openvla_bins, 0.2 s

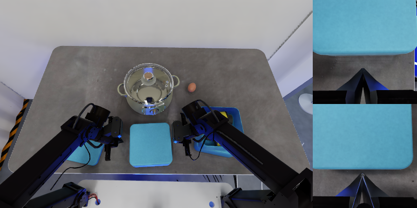R 80 148 700, -47 42 78, -4 -89 45, 0. L -152 162 694, 42 40 81, 5 89 -46, 0. Camera 795, 2 -46 -89

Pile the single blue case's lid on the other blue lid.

132 129 129 128 127 128 0 132 128 127 126 128 127 0
